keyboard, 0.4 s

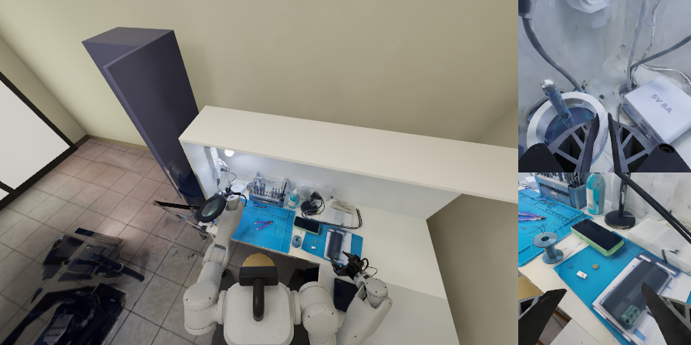R 388 1101 325, -27 58 77, 94 -2 34, 82. L -263 1160 775, -35 61 71, 91 3 42, 13. Camera 1251, -2 77 64, 100 3 0

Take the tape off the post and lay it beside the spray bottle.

L> d1 r54 s1 x6
